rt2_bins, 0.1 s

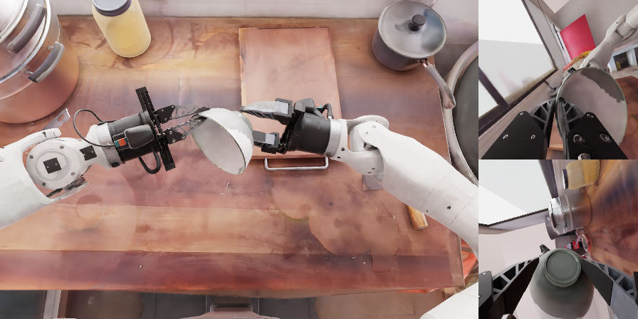R 397 -30 256, 17 98 9, -22 12 -97, 70. L 399 48 304, 37 -93 -7, -84 -30 -45, 5. Camera 140 -8 866, 29 -1 -96, 0 -100 1

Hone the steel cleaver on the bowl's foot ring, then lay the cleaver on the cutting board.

0 129 116 126 126 126 127 31 128 128 128 128 128 128 255
